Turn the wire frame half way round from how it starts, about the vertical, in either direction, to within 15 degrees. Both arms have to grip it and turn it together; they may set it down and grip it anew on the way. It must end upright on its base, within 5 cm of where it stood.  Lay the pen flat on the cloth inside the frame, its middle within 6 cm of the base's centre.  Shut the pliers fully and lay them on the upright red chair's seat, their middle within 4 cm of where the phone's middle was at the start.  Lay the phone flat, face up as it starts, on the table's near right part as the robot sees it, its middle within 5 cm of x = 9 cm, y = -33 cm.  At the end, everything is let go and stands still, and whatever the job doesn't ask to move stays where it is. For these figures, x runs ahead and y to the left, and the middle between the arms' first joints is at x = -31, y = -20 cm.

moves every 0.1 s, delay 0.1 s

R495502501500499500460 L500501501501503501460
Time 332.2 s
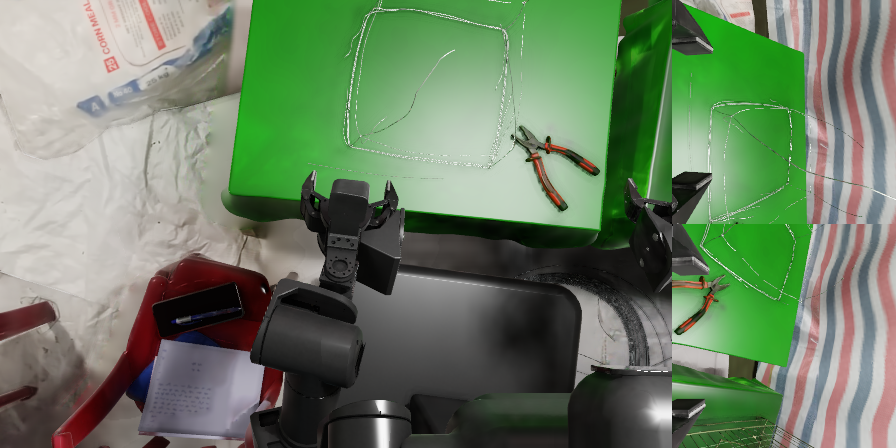C588 R628738280490559580599497514105e642731165 L512741279511561579599500487105e494731167

R490504501501497500460 L500503502502505501460
R483507502501495501463 L499509502503510502463
R480511501500495501482 L499511503504514503482e448470481
R473514502501493501494e520494498 L496515503504516503494e447466484
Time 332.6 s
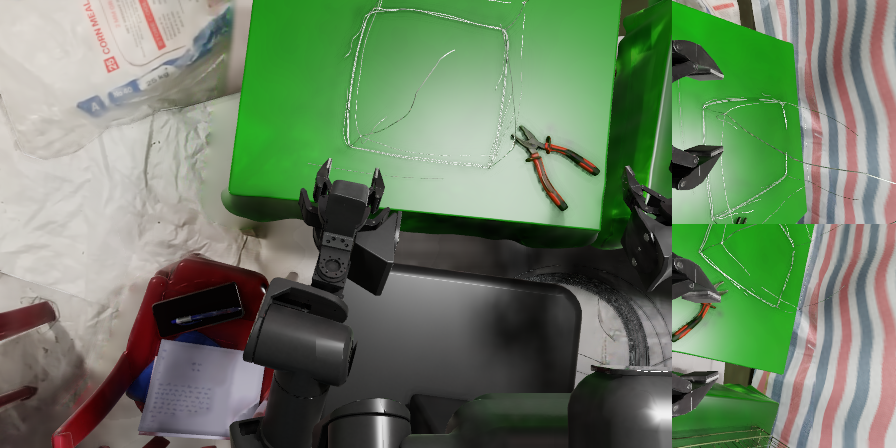C588 R623739281487557581598498518064e644730165 L512741281519556580597503476063e485727163

R469515502501492500500e524493500 L495515504505517503500
R468518500499491500500 L495516504505516503500
R464515502500490501500 L496515504505516502500
R477508502501494501500 L497511502503509501500
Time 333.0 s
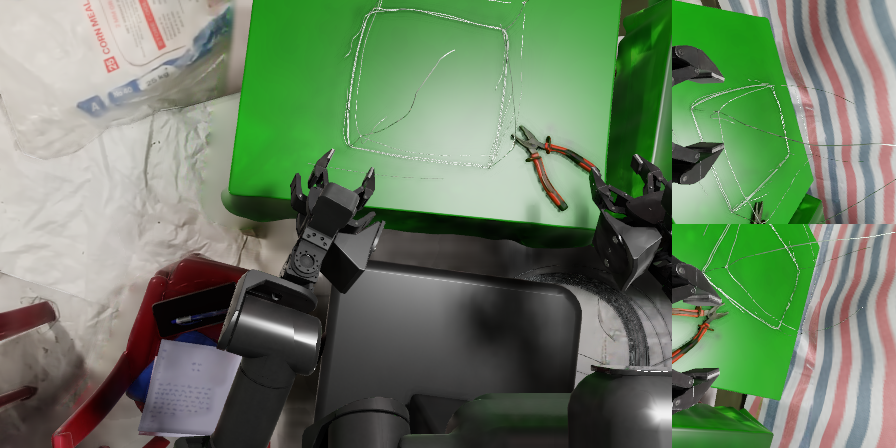C588 R611745283477556580596498529060e650728165 L511745284537550579588510453060e468715160

R477507501500494500500 L498511503502509502500
R470508502499492500500e508502518 L503510507504515502500
R477505502499494500500e507501515 L499508506503509502500
R477504503500494500500 L500508507503508502500
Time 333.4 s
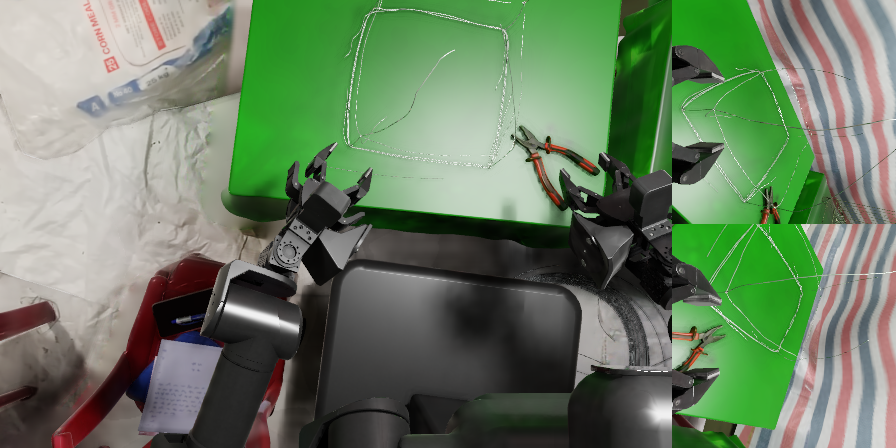C588 R601748283470556577593499537060e652729170 L511748286548547574579515440060e462711163

R471506503499492500500 L505507509504513502500
R477505501499494501500 L501507508502509502500
R481503503499495500500 L501507508503509502500
R480505504499495500500 L504506508504511502500
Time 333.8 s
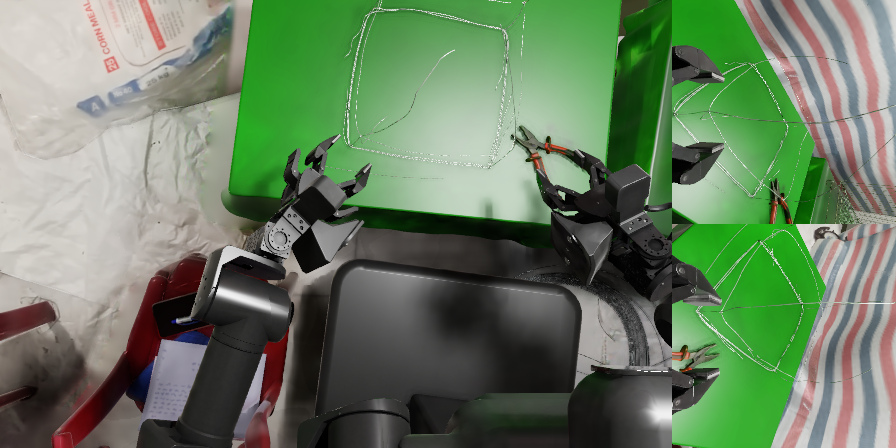C588 R592750284463557573589500545060e652730175 L513750289558544569569520430060e460710168

R479504504499496500500 L501507508503510502500
R483504504500497500500 L503507508503509501500
R487503504500497500500 L504507509503507501500
R490503503 L504507507502505501500
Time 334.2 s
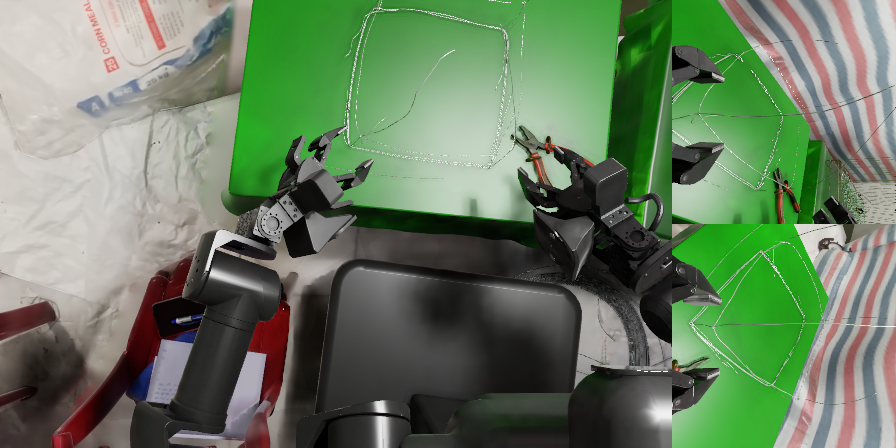C588 R585752285459558571587500550060e651731180 L514752292566542562558525422060e458711174

R492502503500498500500 L504505506502504501500
R494502502e503499507 L502504504501503500500
R496501502 L502503503
R496502502 L503503503500501500500
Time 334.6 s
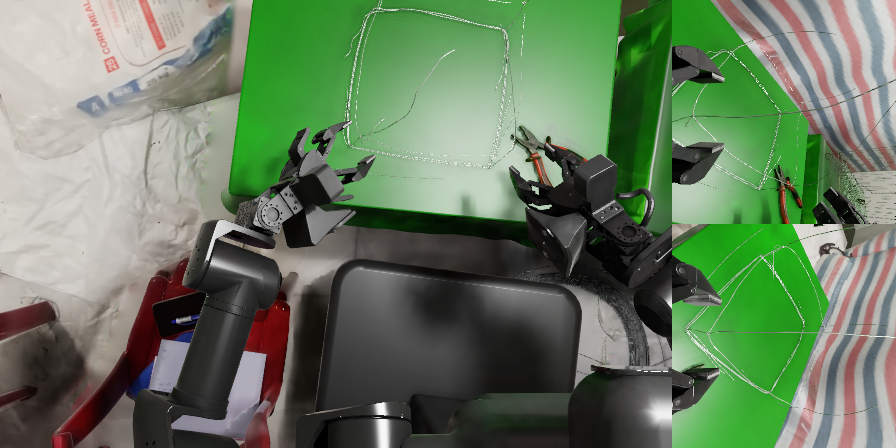C588 R582753286458558570586500551060e651731183 L516753294569540560554527420060e459713178

R495502503500499500500 L505503503
R495502504 L505504504500502500500
R497500503 L503503502
R498499501
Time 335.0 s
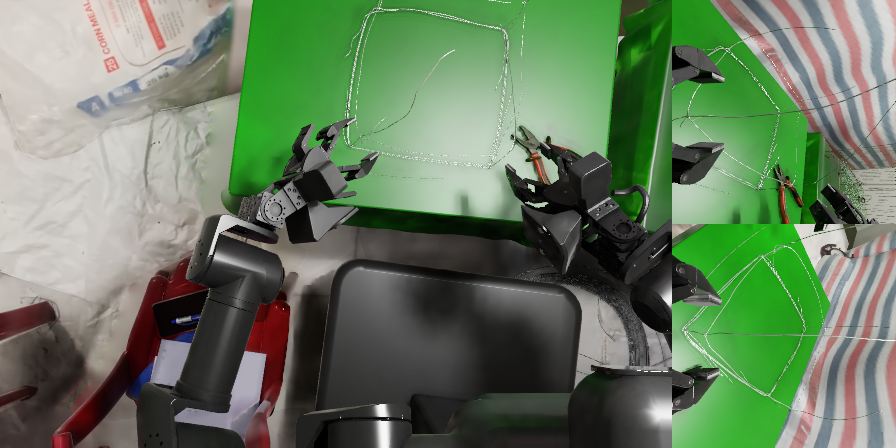C588 R581754287458558569585500552060e651732184 L517754295570540559552527419060e459714180

hold
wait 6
R497503503 L504502503
R495507506 L507504506
R492510510499500500469 L511507510500500500470
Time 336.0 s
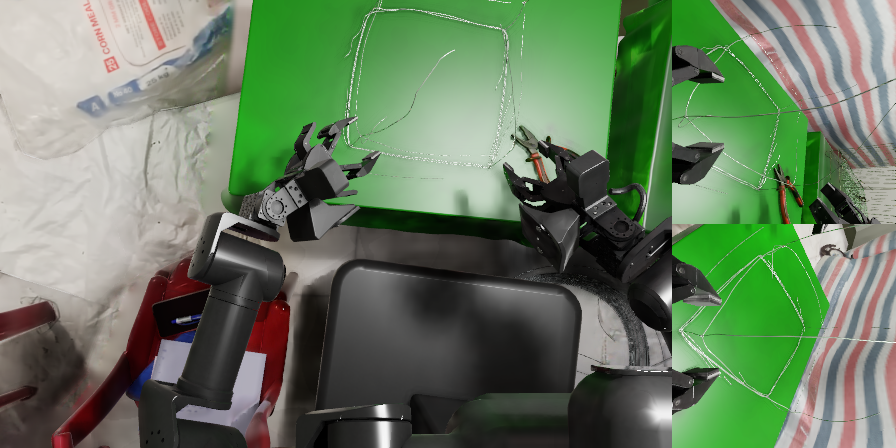C588 R580755288457558569585500552060e650732185 L518755296570540558552527419060e460715181

R491512513499500500469 L513508512500500500470
R493508511500500501479 L511506509500500500479
R496506507500500500494 L506504506500500500494
R498503503500500500468 L502502503500499500468
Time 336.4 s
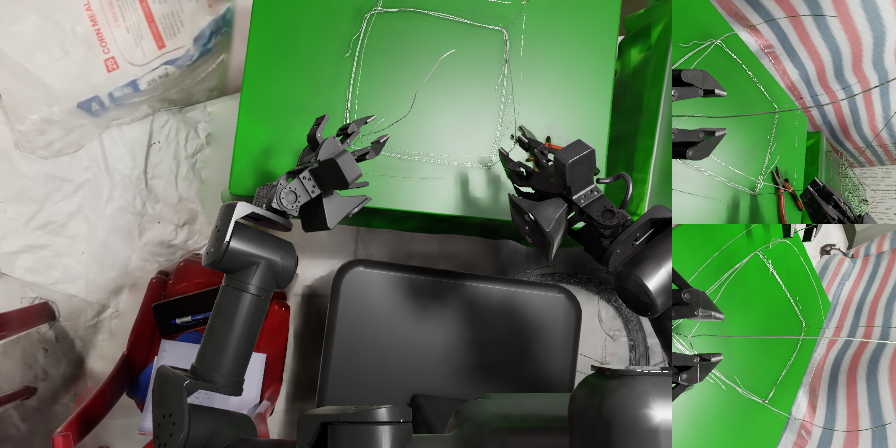C588 R577758292457558569585501552031e648733189 L523757299571540558551527419031e463717185

R499501501500500500469e506498504 L500501501500499500469
R500500500500500500481e507498504 L500500500500500500481
hold
R502501501
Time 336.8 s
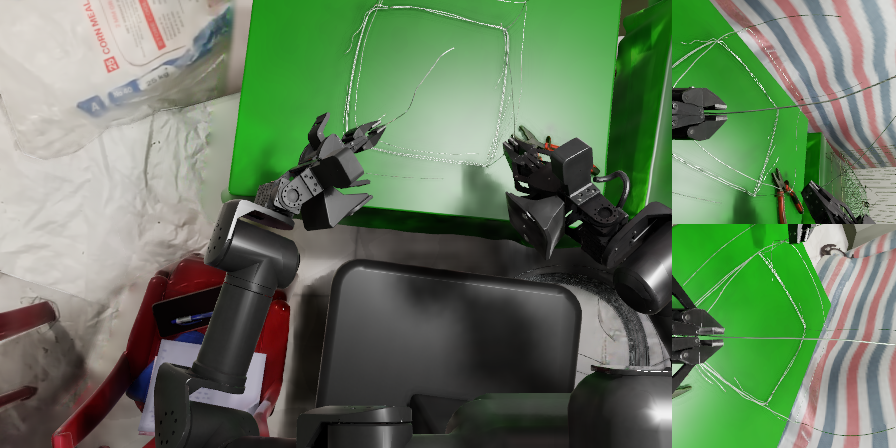C588 R577759292457558569585501552004e649732190 L523758300570540559552527419004e463718185

R502501501
R502495501 L500494500
R501489500 L500488500
R501479501 L499478500
R501472502 L499473501
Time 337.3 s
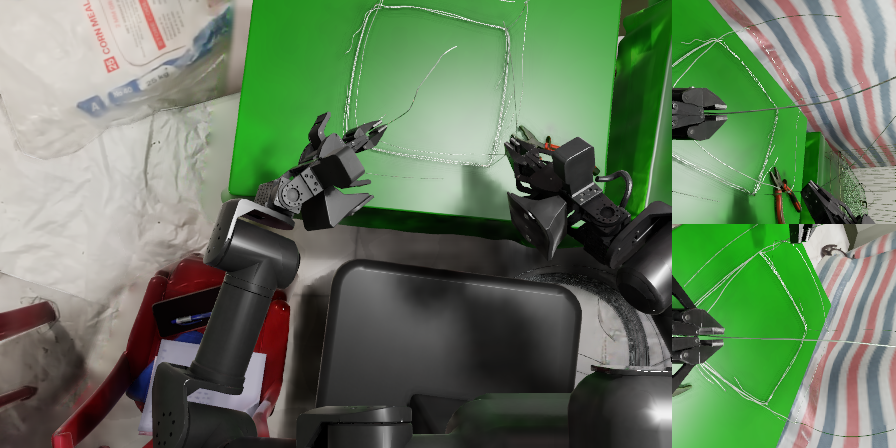C588 R577756292457559568585501553003e649732191 L523755300571541558552527419004e462717185

R501480503 L499481502
R501491503e504499505 L499492501
R501498501e505498503
R501498502
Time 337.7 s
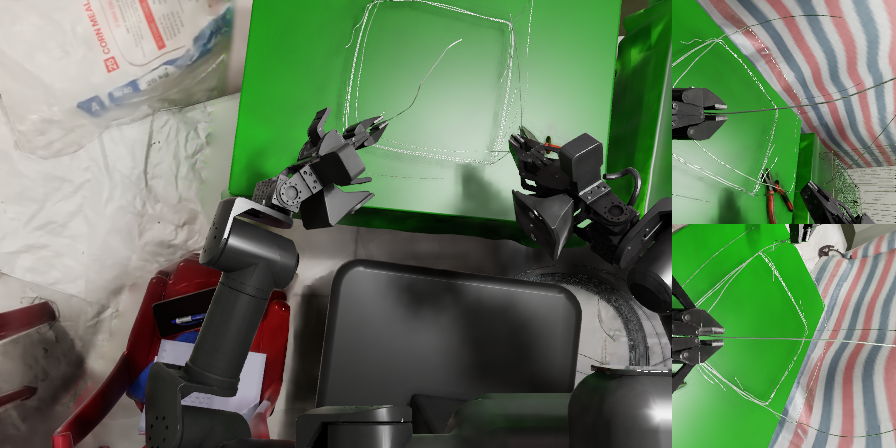C588 R577751292457559568585501552003e648732193 L524750300571540558551527419004e461716185

R501498502
R501499501
hold
hold
hold
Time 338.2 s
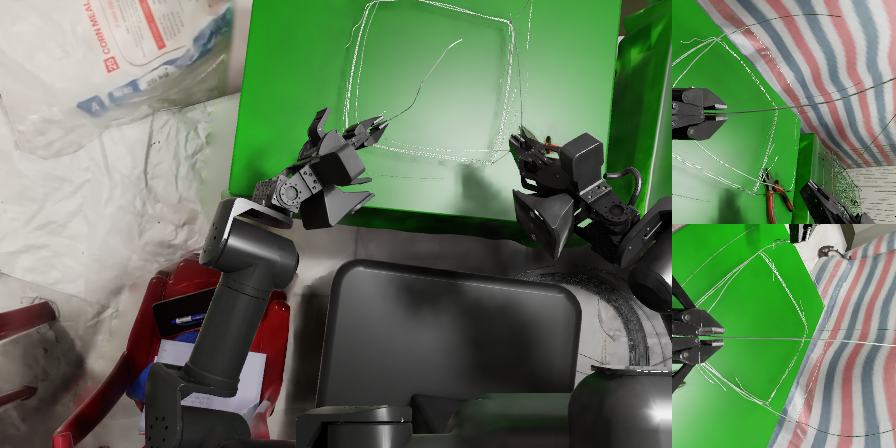C588 R577751292457559569585501553003e649732194 L524749300571540558551527419004e461715185

hold
R505499506 L503500497499498501497
R510499511501500499497 L507500493498496501497
R517499521502500497497 L515500487496495500497
R522499529503501496497 L522501483494494500497
R519498525503501497497 L520499486496496500497
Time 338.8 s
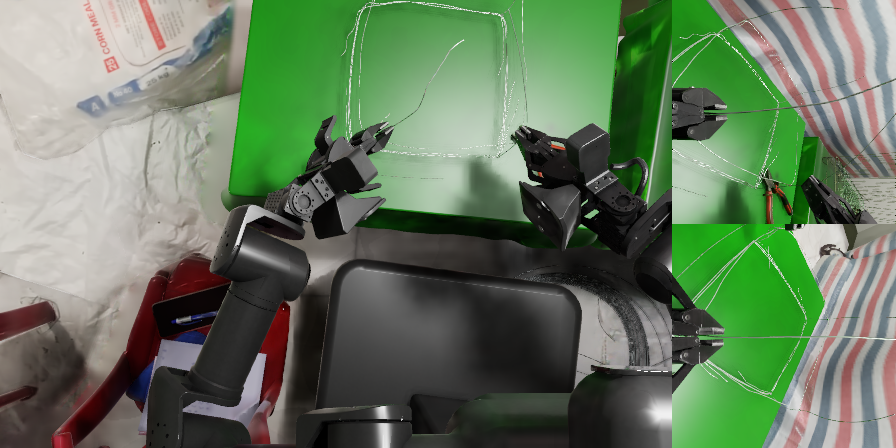C588 R581751297457559569585499553003e651731197 L527750297566544561557524422004e461716182

R517499527503501498497 L522499488496496499497
R517500531503500497497 L525500489495493499497
R516500529502500497497 L525499489495495499497
R513500531502500497497 L526498492496495498497
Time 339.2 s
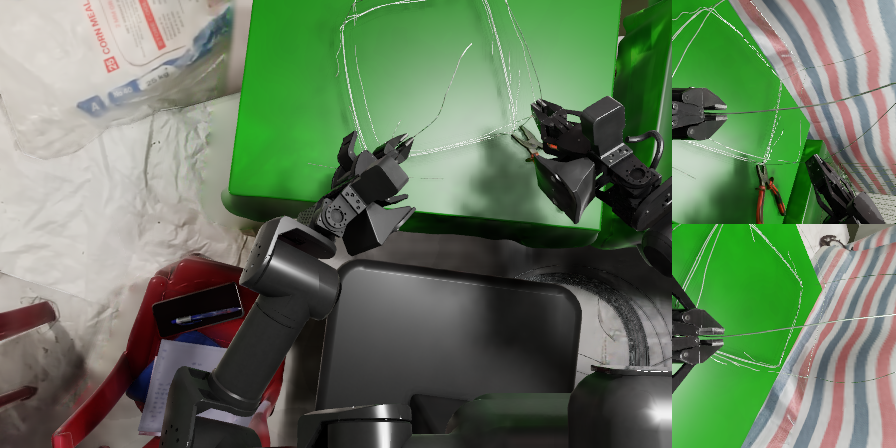C588 R587750308459557571585495553003e654729203 L535750292560548564564519425003e465719180

R511501535503500497497 L527497495496494497497
R510501531503501497498 L527497494496496497497
R507502531503501498498 L526496498497495497497
R506502536503501498498 L529497500496494497498
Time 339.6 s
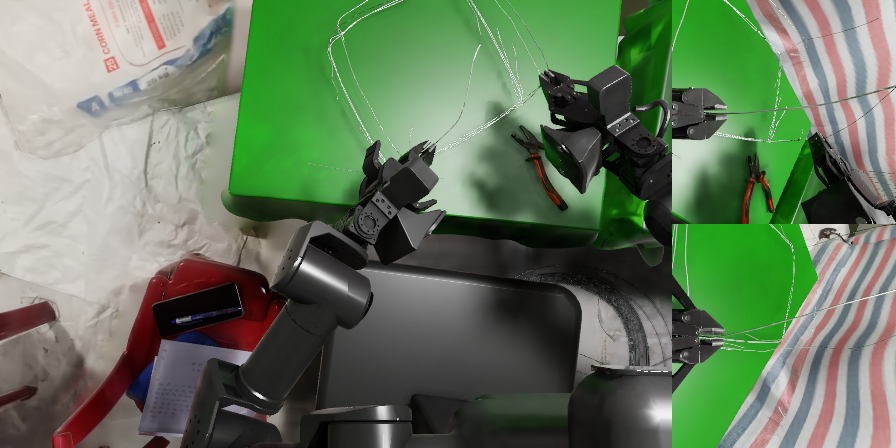C588 R589750320460555573584491553003e655726211 L543751290555551566571512431003e472724181

R506502533503501498498 L529496500497495497498
R502501533503501498497 L528495503497495496498
R499503535503500498497 L529496505497494495498
R499502532503500498497 L528496505498495495498
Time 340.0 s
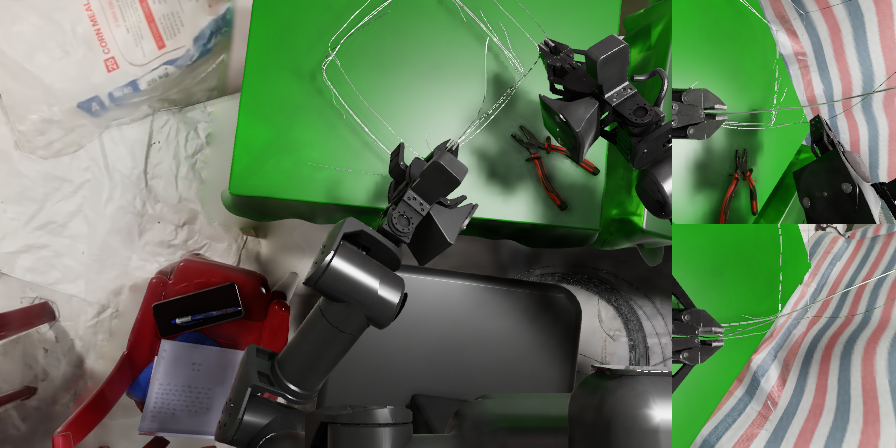C588 R589750333460552576584488553004e652724219 L553751291550553568578506438003e483730185

R497502532503501498497 L528497507497496495498
R493502535503501499496 L529497510497495495498
R493501531 L527497509498495495498
R490505529502501499496 L527501510498496495498
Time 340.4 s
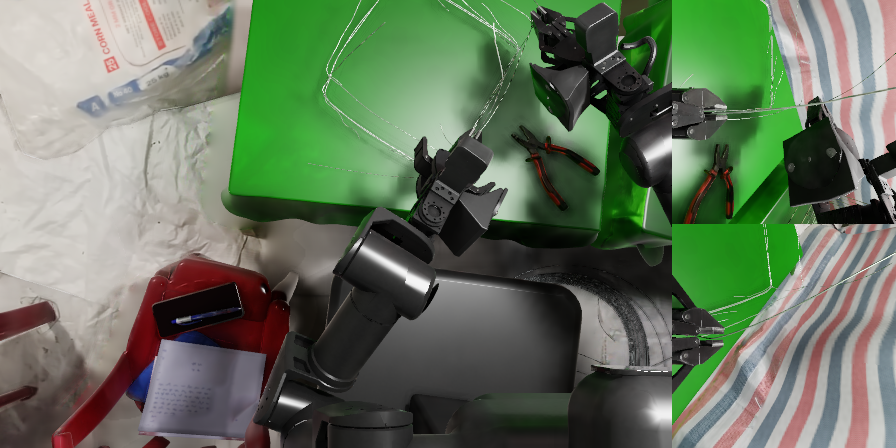C588 R586750346460548578584485553004e647721228 L562750295547553571584499445003e496735188

R488508528503500499496 L525504512498496495497
R489509524503500500496 L523505510498497495497e513501511
R493506516 L518502506499498496497e502500511
R495508511e496491512 L514504504
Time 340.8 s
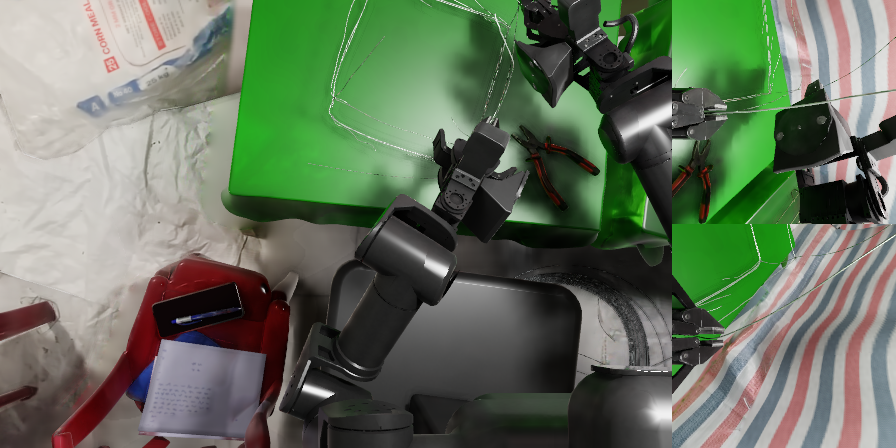C588 R582752356460545580584483552004e640718235 L569752300544552573588493452003e504736191

R495509509e498491512 L513506503500500498497
R496510508501500499496 L513507502499500498497
R496509506 L512505501499500497497e496499506
R496507505 L511504500e491498508
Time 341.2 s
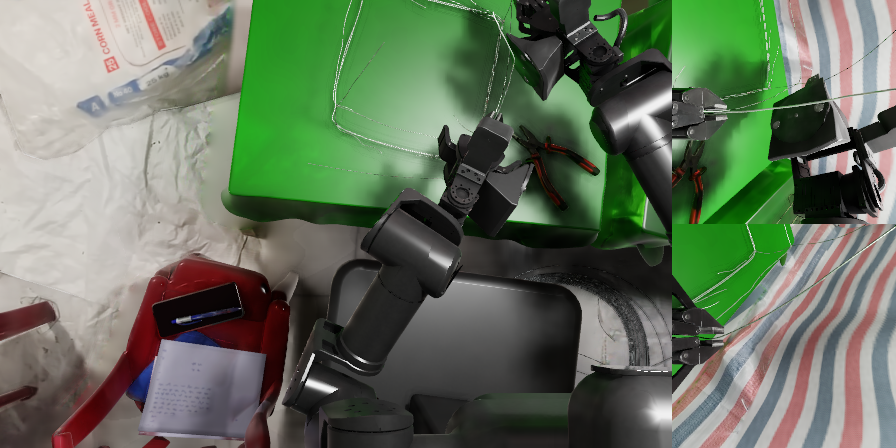C588 R580755359460544580584483552004e638715238 L571755302543552574589491455003e505736193

R497506505 L510503500
R498504503e501493507 L510502499
R499505501e504494506 L510502497500501499497
R499506501 L509503497
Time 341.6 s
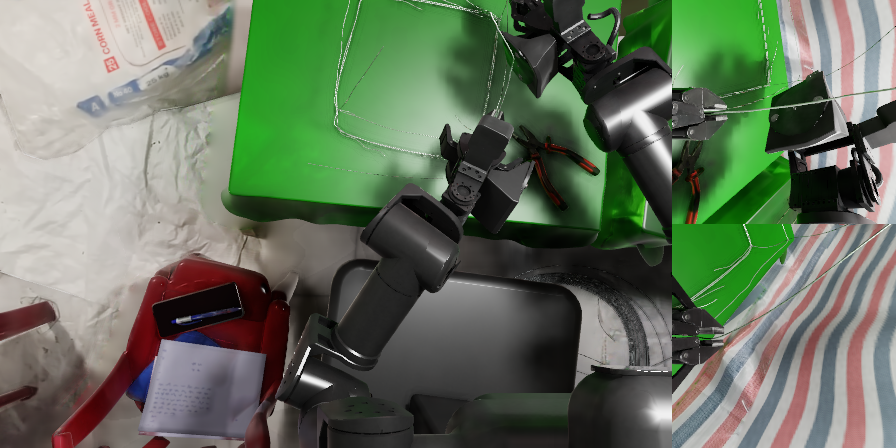C588 R579756361460544580584484551004e636714240 L572757304542552574589491456004e503736195

R499508501 L508505497e488497507
R500506500 L508503496e487497507
R501504500 L507501496
R501502500 L507500496
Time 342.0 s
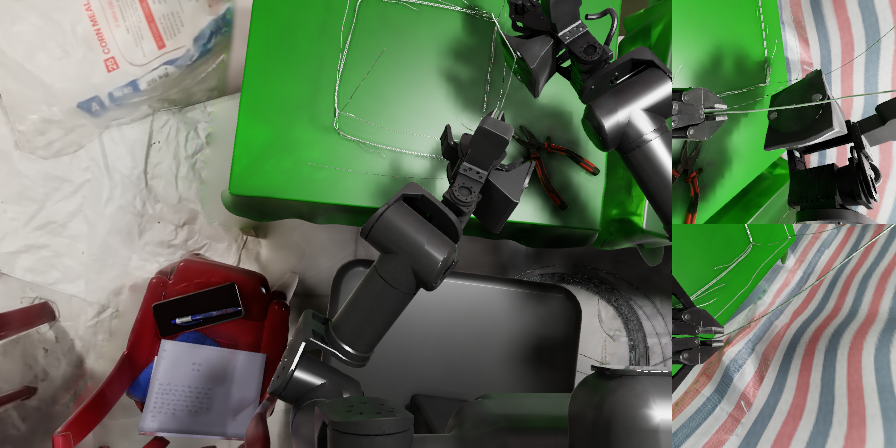C588 R578758361460544580584483551004e636713241 L572758304542551575589491456003e500735196

R501502500 L507500496
R501502500 L507500496
R501502500 L507500496
R501502500 L507500496
R501502500 L507500496
R501502499500500499540 L507500496499502499540
R501502499500500499540 L507500496499502499540
R503499492500499500540 L501495493500501499540
R505495486500499500528 L496491490500500499529
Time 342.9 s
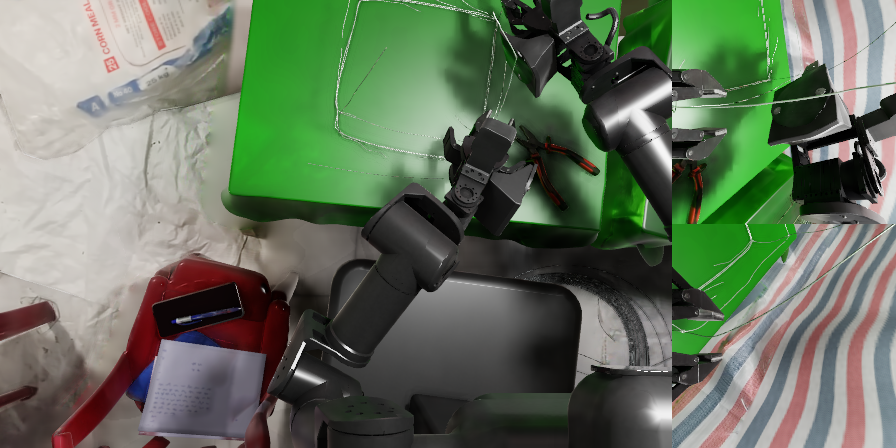C588 R579757361460543581584482551037e637714240 L574758302544552574589490455037e499735196

R512495476499501501516 L487489486501500500517e479496493
R515493469498503502508e533509478 L481488485501501500508e472494492
R515494469499503502500e531508478 L481489487
R514498468499504502500 L479490489501503500500
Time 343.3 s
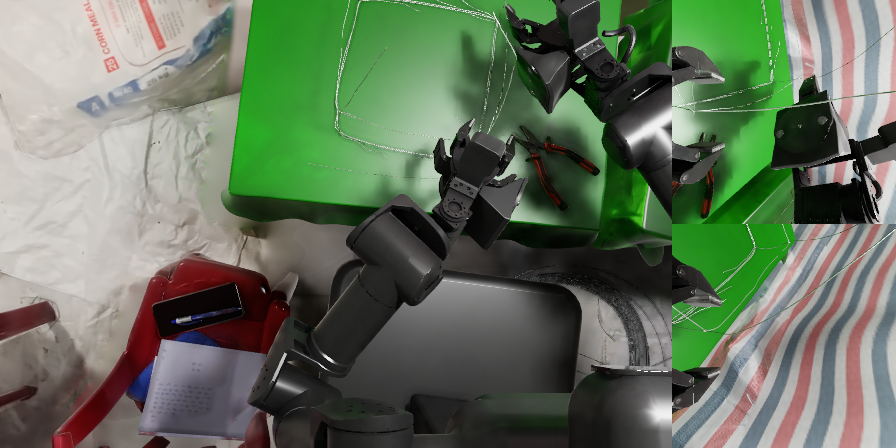C588 R584753352462543582586484548059e647717233 L568755296545551573588490454059e491733193

R515503465498506503500 L474492491502504500500
R517503464497507503500 L469493493503503501500
R511503476498505502500 L481495495
R511503477499505503500 L480497496501503500500
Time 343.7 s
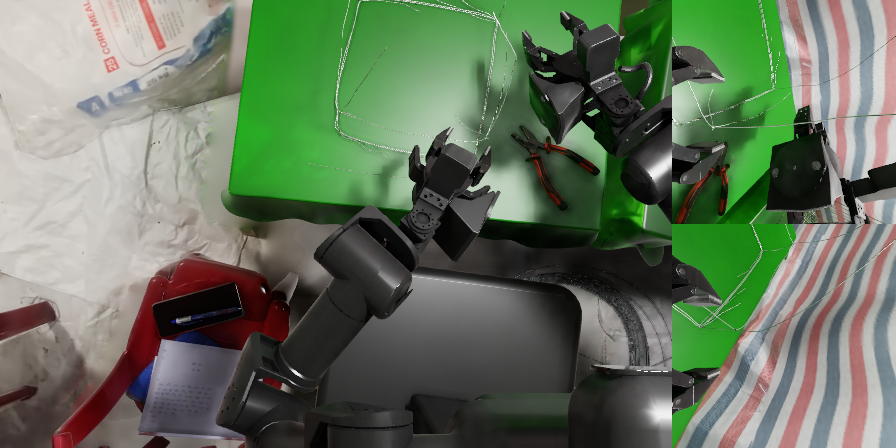C588 R590753341468543584590487541060e655720223 L558752293548550572586492449059e481729188

R516503471498507504500 L475496495502505500500
R519504465498508504500 L465496497503504501500
R512504476498505503500 L479497497
R511504475498505503500 L478498498501502501500
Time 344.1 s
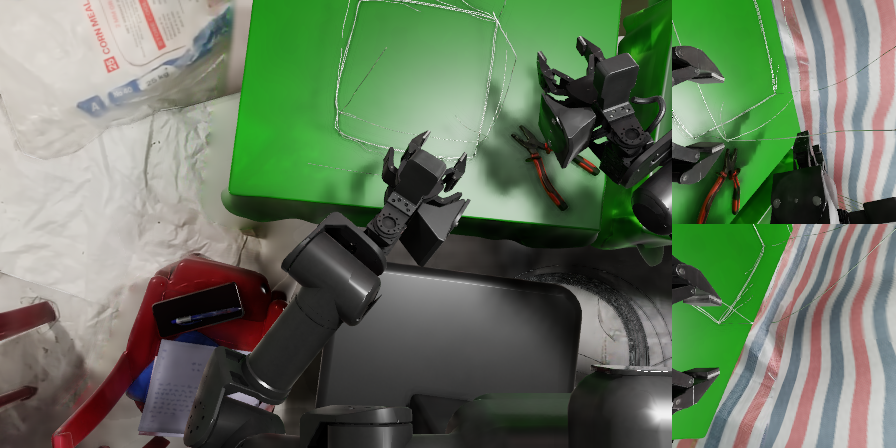C588 R596752331474543587594492532060e659723213 L549751291552549570582493444059e471723184

R516502471499507504500 L474497496502504501500
R518504465499508504500e506508460 L465496497503504501500
R512505476499505503500e501506472 L477499498
R502504477497502504500 L475501503501503501500
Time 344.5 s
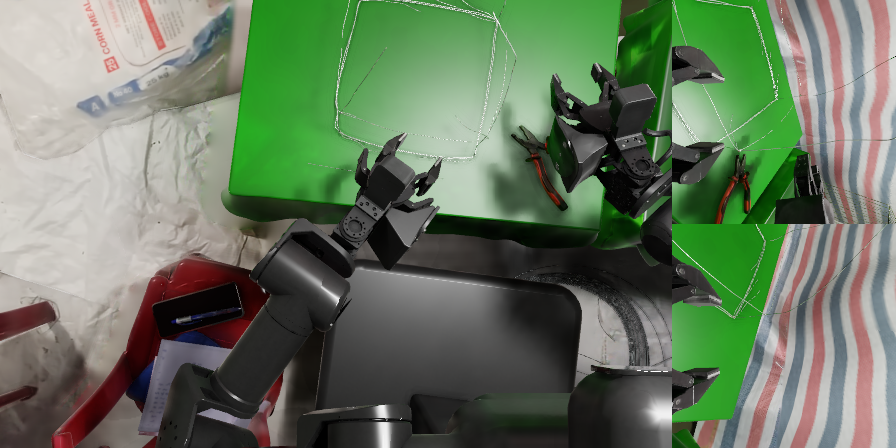C588 R602752321481542589597496523060e662725202 L539750289555547569579496439059e463717180

R497501473495501505500 L470500504502506501500
R496501473495500504500 L465501507503504502500
R485501477494496504500 L468502511503504501500e493491498
R474501478492492505500 L468503515503505500500e495495504
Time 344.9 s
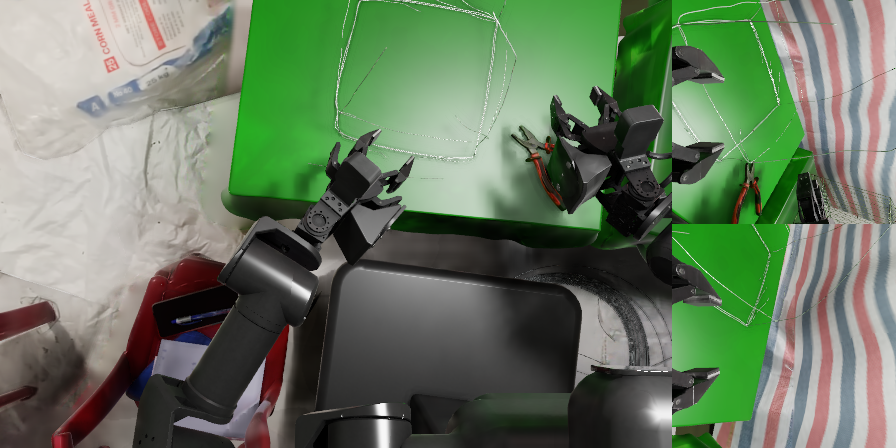C588 R601753311478546586597503523060e663726196 L528750291560545565574498433059e457711179

R472498482493491506500 L468503517503504501500
R471496485493491506500 L470503520503504501500
R470496484493491505500 L472502522503504500500
R471496485494491505500e488505506 L474504522503504501500
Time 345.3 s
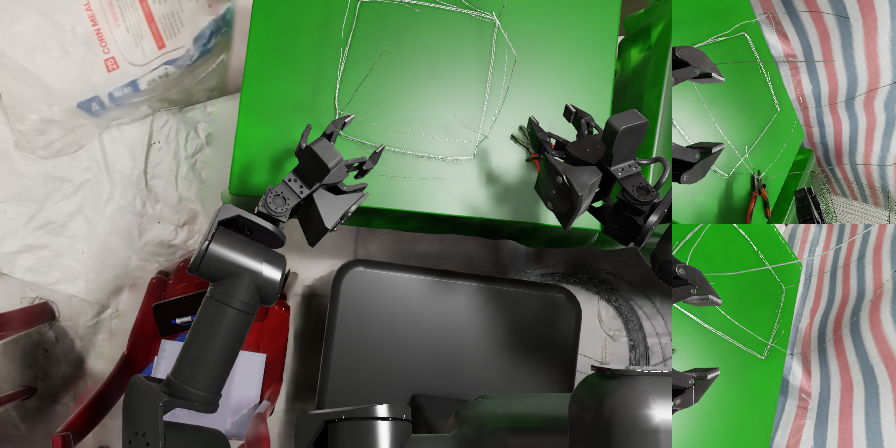C588 R590753304465553577593514533060e662726196 L517751297565543562568501427059e455709182

R482497491496495503500e491504503 L484503513
R485498495496497503500 L489502511501502500500
R484499495496496503500 L491502511
R483501495497495503500 L490502512501501500500
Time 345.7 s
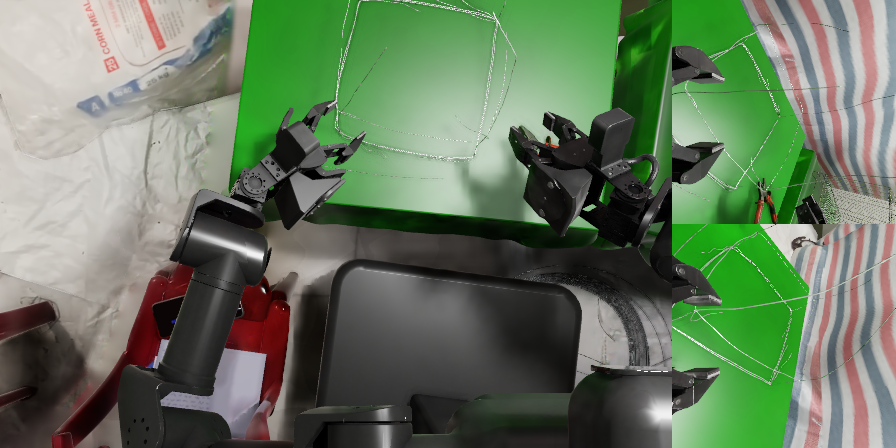C588 R582752300456556570590521539060e659728199 L511753303568542560565504424059e455710187

R485502494497496502500 L493502509501502500500
R488502494497497501500 L494502508
R490501496498497501500 L495501507501501500500
R493501498 L498500504
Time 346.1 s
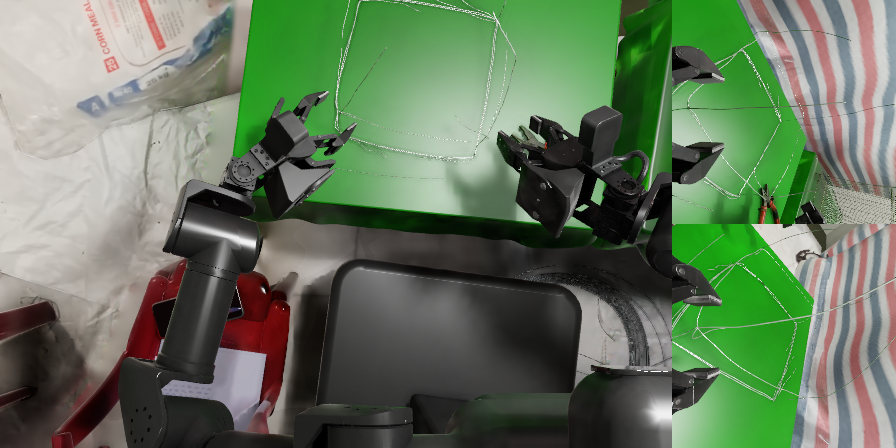C588 R577752299452558566587524543060e657728201 L508754306569542559563505423059e456710190

R494502498 L499500504
R493503499499499501500 L501501505
R492503500 L501501505
R492503500499498501500 L501502505501501499500
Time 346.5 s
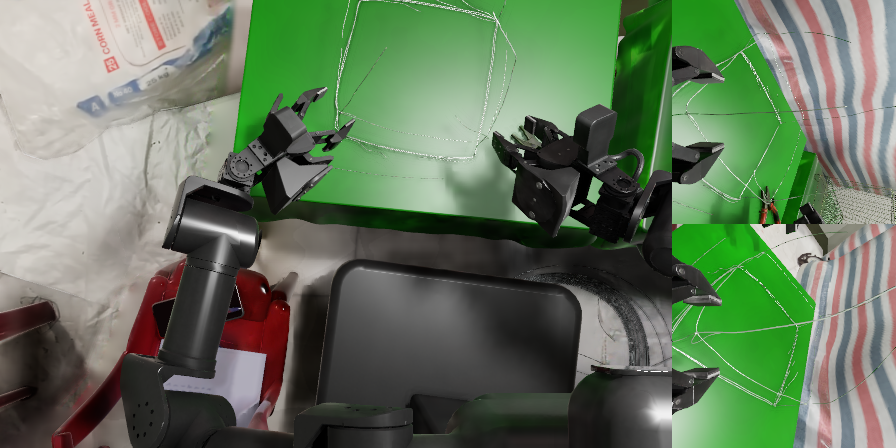C588 R575753299451558565586525544060e656728202 L507754308569541559563505423059e457711192

R493502500 L501501504
R497501500 L500501503
R498500499
R498500498
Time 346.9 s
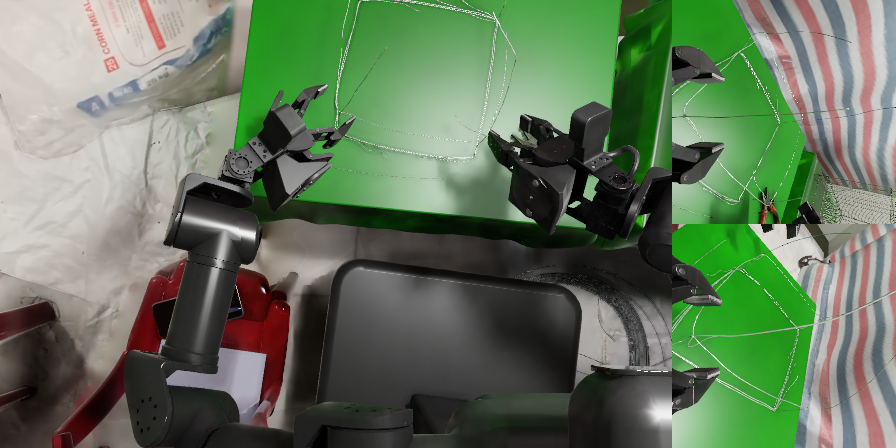C588 R574754299449558564586526545060e655728203 L507755309570541559562505422059e457712193

R498501498
R498501498
R498500498
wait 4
R497504503 L504502503
R494508506 L508504506
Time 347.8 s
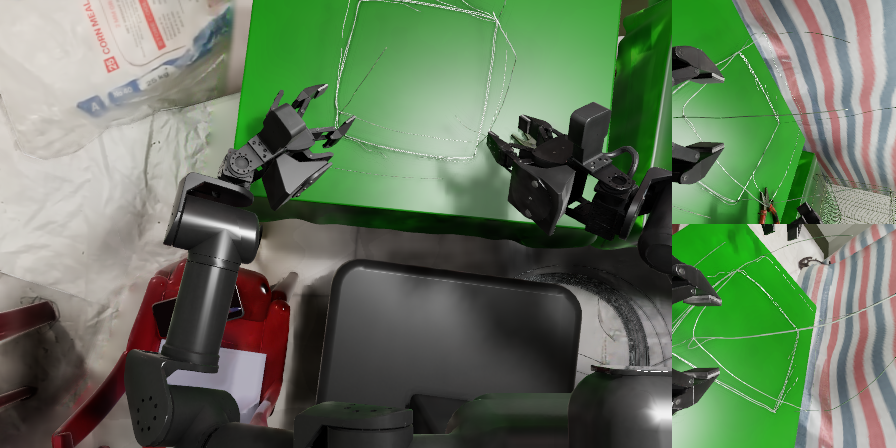C588 R573754299449558563585526545060e655728203 L508755309570540559562505422059e458712193

R492510511500501500470 L512507509500500500470
R490511514500501500470 L513509512500500501470
R492508511500500500479 L510507510500500500479
R495504508500500500494 L506504507500500500494
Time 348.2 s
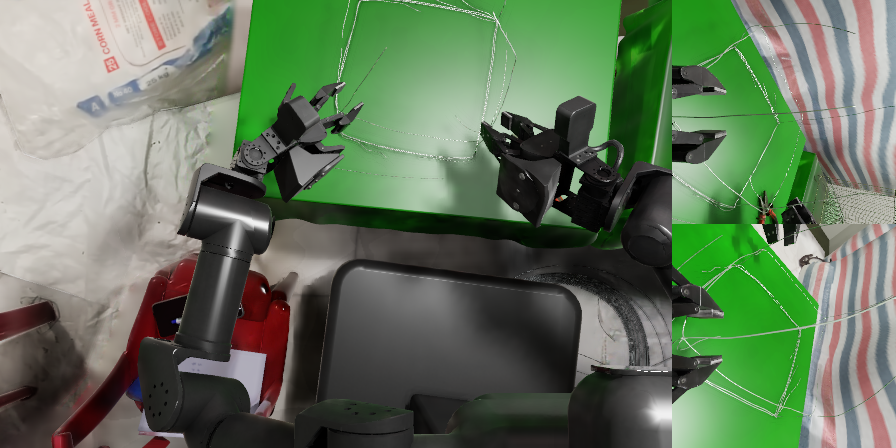C588 R570758302449559563586526544034e652729205 L512757313570540558562506422033e461715197

R498501505500500500468 L502502503500500500469
R499499503501500501469 L501501501500500500470
R500499502501500500481 L500501500499500500481
L500500500
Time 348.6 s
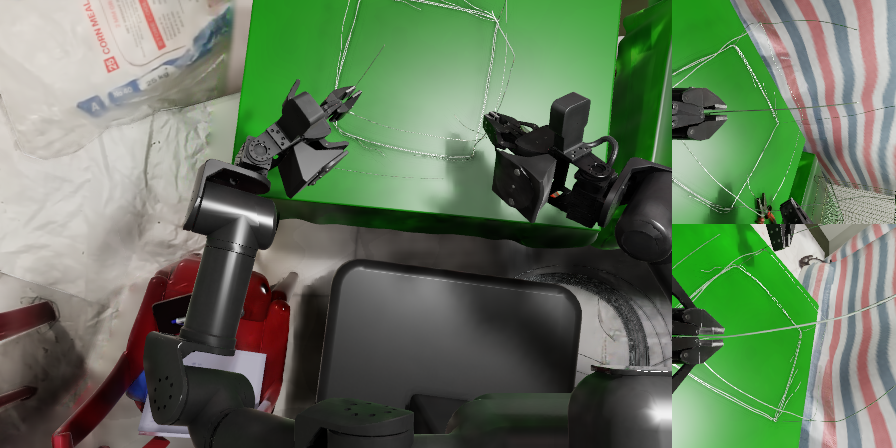C588 R569759304449558563586526545004e651729206 L514758314571540558562505422004e462716198

hold
hold
R501493501 L499494500
R501487501 L499488500
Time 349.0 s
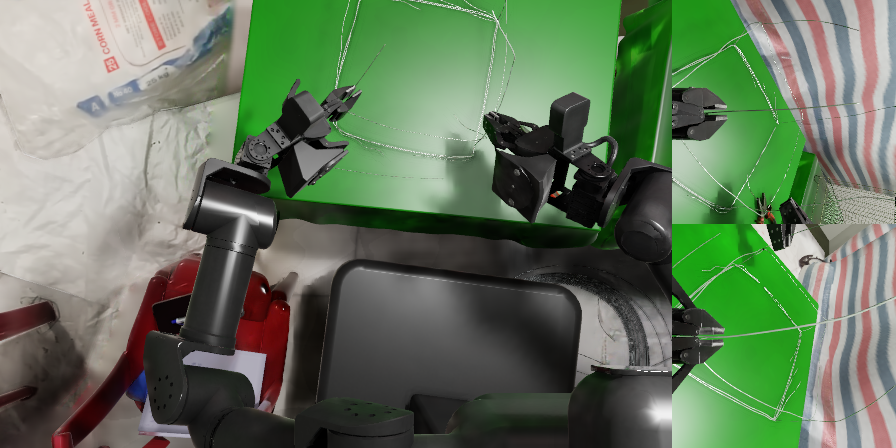C588 R569759303449559563586526545004e650729207 L514758314571541558562505421004e462715198

R501478502 L499479501
R501472503 L499473501
R501480504 L499481501
R501491504 L499492501
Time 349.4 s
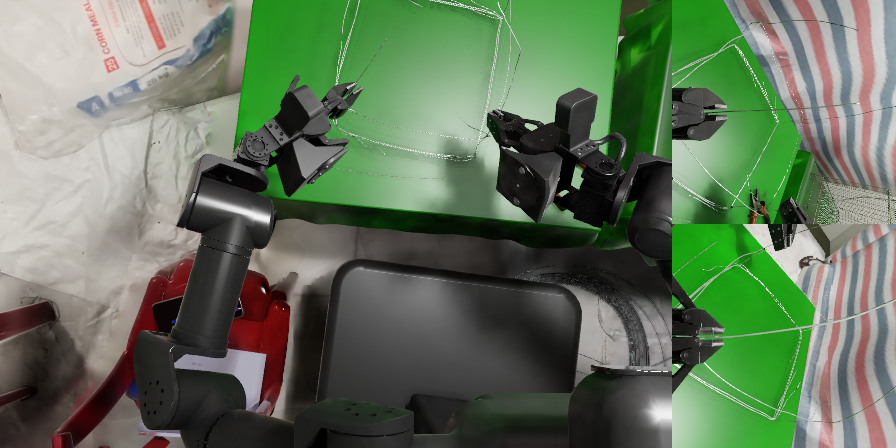C588 R569752303449559563586526545004e650729208 L514751314571541558562505421004e459713198

R501498502
R501498502
R501498502
R501498502
R501498502
R501499501
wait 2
R505499504500501499497 L502500496500498500497
R508499508499501497497 L505500492499497499497
R515500516499501494497 L512501483497495498497
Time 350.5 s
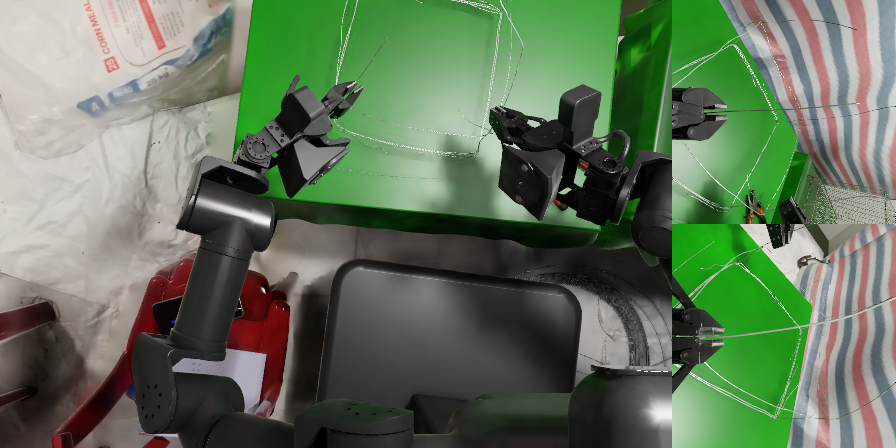C588 R569751304450559563586525544004e650728210 L514750313570540559563504423004e459713196

R521500524500501491497 L518500476496493497497
R523500529500502489497 L525500472496493496497
R522499532501502489497 L528499473496493496497
R513498521501501493497 L518499484498496497497
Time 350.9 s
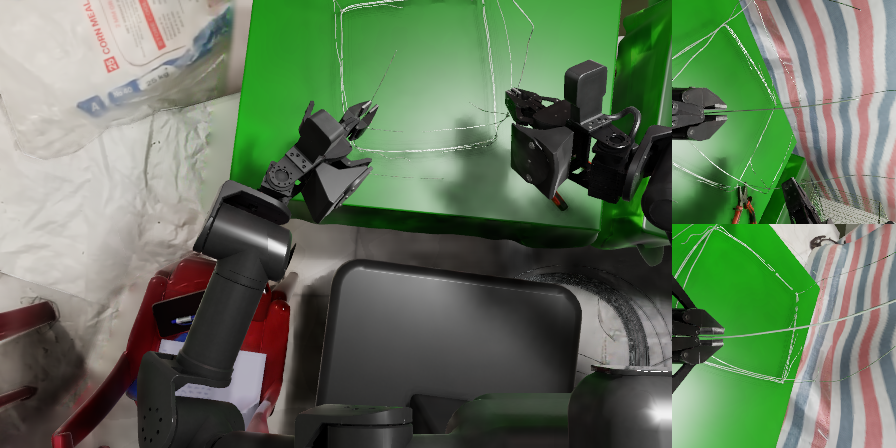C588 R577751313459566563589515543003e650725218 L521750304564541565572498430004e459714188

R510499522502501493497 L519500486498496497497
R511501528503501490497 L524501484497493496497
R509500521502501493497 L520501487498496497497
R506499522503501493498 L522501489498496497497
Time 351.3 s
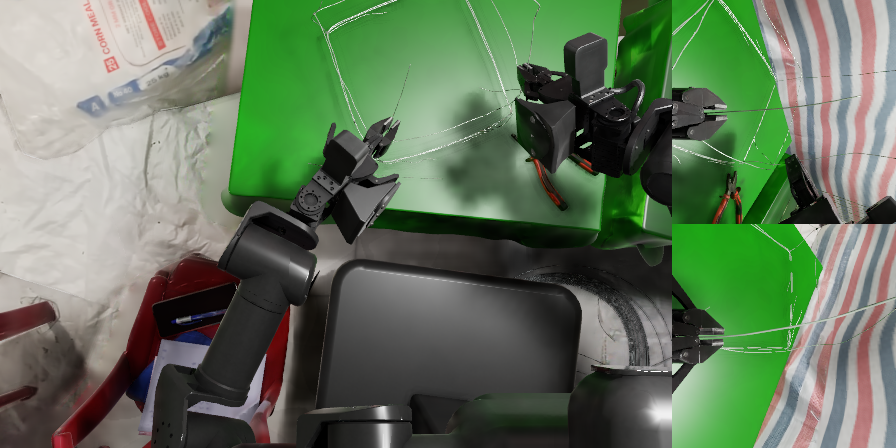C588 R581751322467568566591504541003e649722226 L529749298561540568577492436004e463717182

R506501529504502490497 L528502488497493495497
R505500537506502489497 L538501487498493493497
R501499537507502490497e491483525 L539500490499493494497
R497500536507502491497 L540500493499493494497
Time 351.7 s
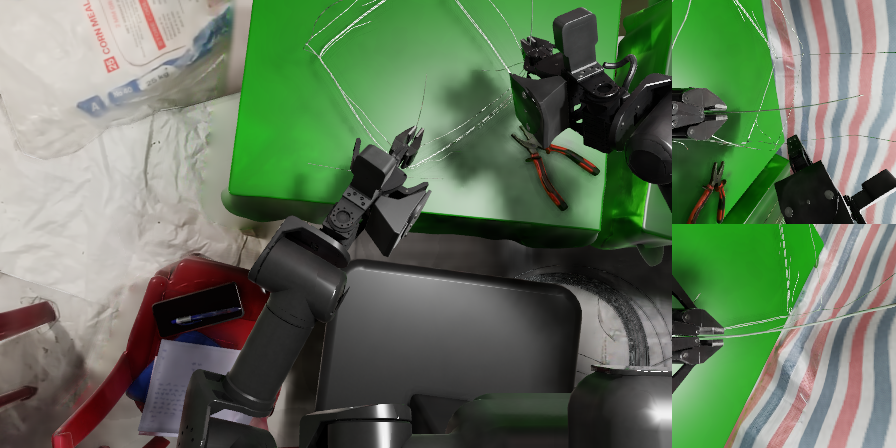C588 R583751334477567571592491539004e645717233 L540749295556537574583486445003e471723178

R494500535508501491497 L540500496499493493498e538520493
R490501534509501492497 L540500500500493493498e540519495
R488502532509501493496 L538500503501492493498
R492503518505501495496 L526501501500496495498
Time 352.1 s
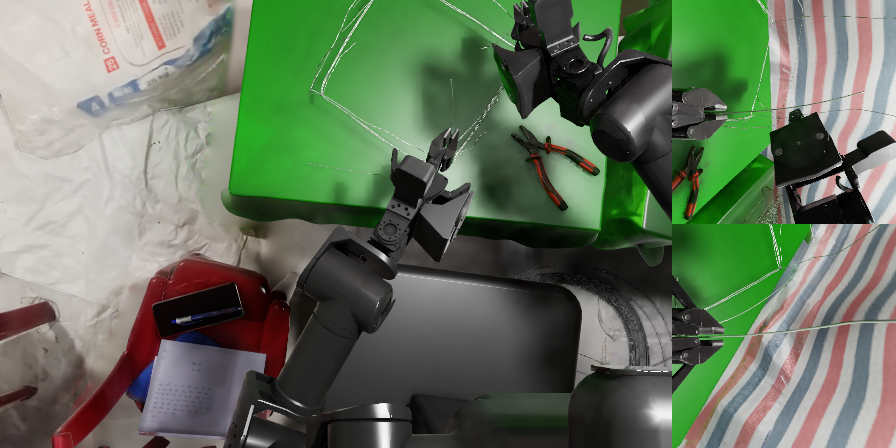C588 R580750349485560579591477535004e639712241 L554749295548533581587479456003e485730176

R492507514504501496496 L522505502500498496498
R490508516506501497497 L520507506501496497498
R491510514505501497497e488492509 L523508504501497496498
R494508508502500498497e495491508 L517505502e505502507
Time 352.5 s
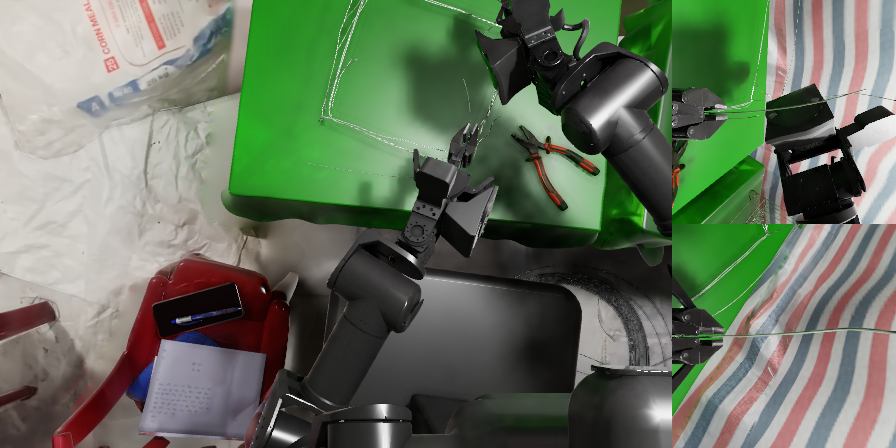C588 R576752356489554584590471531004e633711244 L562751297544529585589475462003e493733176

R495508506502499497497 L512506502500499498497e499501508
R495508505502500498497 L510507502
R496511503501500498497 L511508500
R497509503 L510506500500500499497
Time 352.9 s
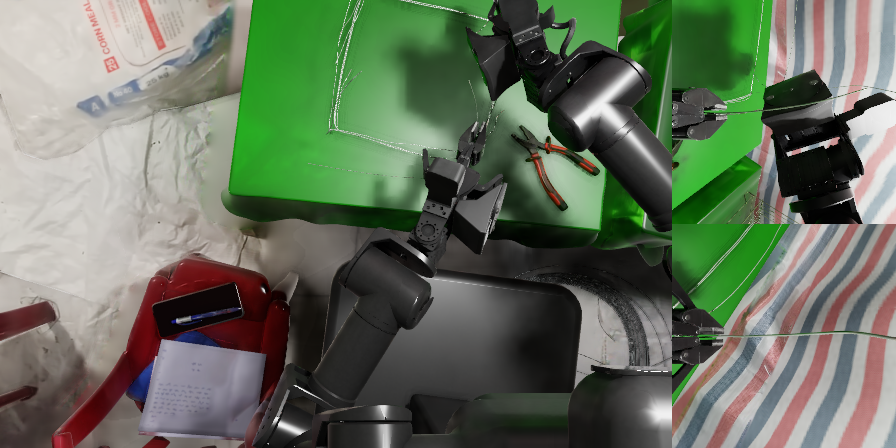C588 R574755358491551585590468529003e630709245 L565754299543528586590474464003e495734178

R497507502501499499497 L509505500
R497506502 L509504500500500498497e496500507
R498507501e501495504 L507505499e492499508
R499508500501500499497e502494505 L506506498
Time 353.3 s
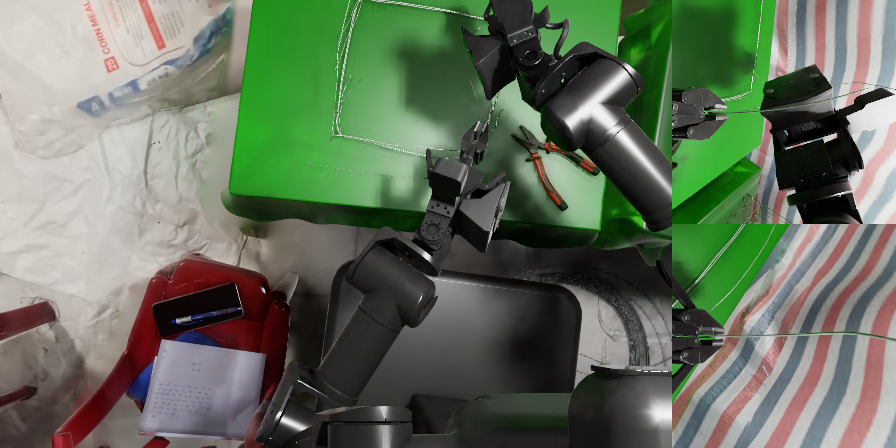C588 R573757359490550586590467529003e628708246 L566756299542528587590472466003e495734179

R500506499 L505504498
R501504499 L505502499
R501503500 L504500499
R501502500 L504500499
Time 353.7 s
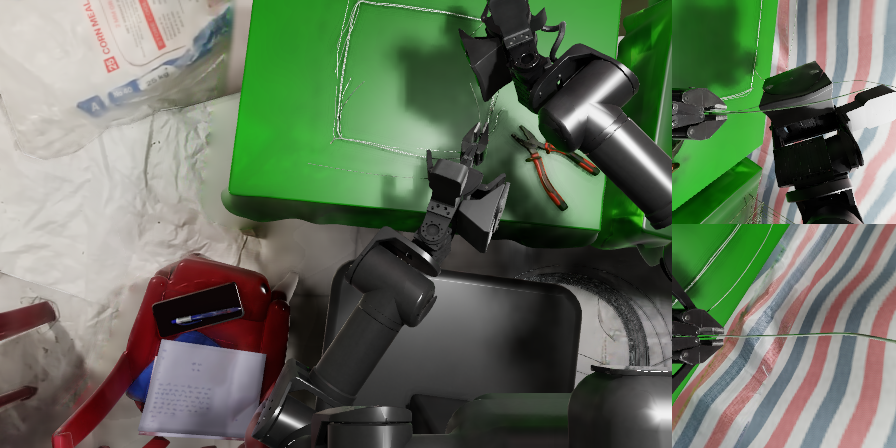C588 R573758360491549586590467529003e628707247 L566758299542528587590472465003e494734180

R501502499 L504500499
R501502499 L504500499
R501502499 L504500499
R501502499 L503500499
R501502499 L503500499
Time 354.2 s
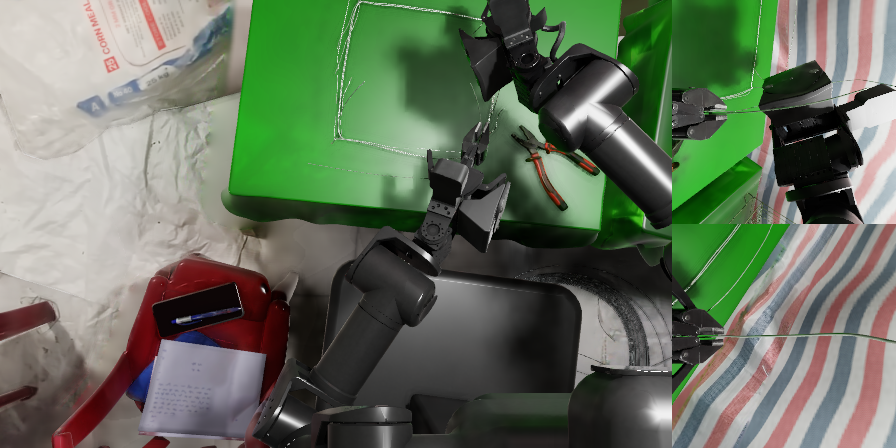C588 R573758360491549586590466529003e628707247 L567758299542527586590472465003e494734180

L502500499
hold
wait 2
R500501500500500500540 L500500499500500500540
R500501499500500500540 L500500499500500500540
